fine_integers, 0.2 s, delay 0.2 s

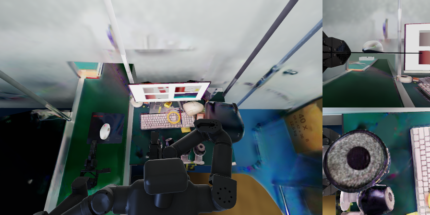R 228 37 118, 10 2 -100, -2 -100 -2, 55. L 297 438 191, 100 -1 0, 0 0 -100, 2. Camera 61 12 1287, 41 -1 -91, 0 -100 1
22798,3692,11848,-31199,275,-1531,5451,29749,43835,19078,-12054,12196,-12113,207

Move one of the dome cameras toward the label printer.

22942,3351,6157,-31316,218,-1619,1414,29782,43887,19116,-12037,12174,-12114,0
